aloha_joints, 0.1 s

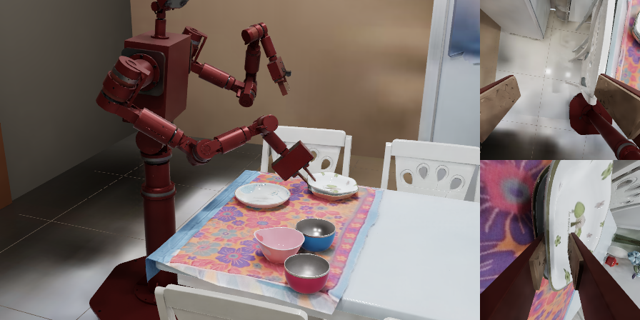R joints 153 -101 -131 -53 6 68 -56, 618 -46 58, 67 9 -74, 73 11 68, 18. L joints 21 77 -68 -111 -39 139 -41, 465 411 292, 39 -1 -92, -2 -100 1, 74. Base. Head -31 53. Camera 733 -2044 863, -18 92 -34, 98 19 0
[0.370, 1.350, -1.182, -1.937, -0.680, 2.430, -0.714, 1.00, 2.664, -1.766, -2.288, -0.931, 0.100, 1.188, -0.982, 0.25, 0.000, 0.000, 0.000, -0.534, 0.919]

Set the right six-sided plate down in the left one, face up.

[0.370, 1.350, -1.182, -1.937, -0.680, 2.430, -0.714, 1.00, 2.662, -1.763, -2.286, -0.955, 0.102, 1.213, -0.985, 0.25, 0.000, 0.000, 0.000, -0.533, 0.919]
